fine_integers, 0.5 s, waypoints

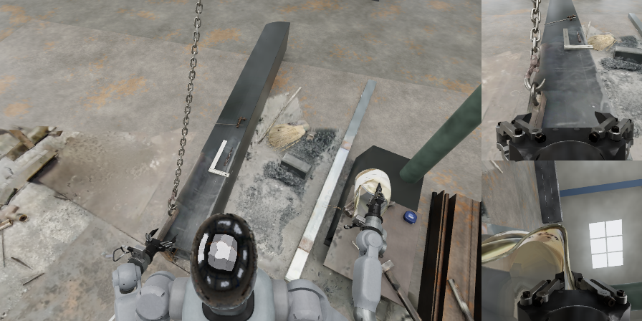R 538 -639 300, 94 -35 -4, 0 -12 99, 11. L 303 331 156, 79 -21 -57, -25 -97 1, 97. Camera -105 -39 1382, 56 3 -82, 6 -100 0
53834,-63866,30003,14642,8935,10119,1127,30348,33131,15641,26581,-3239,13857,9660

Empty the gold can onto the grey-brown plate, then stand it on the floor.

56122,-56602,28369,15412,10611,10217,0,30348,33131,15641,26581,-3239,13857,9660
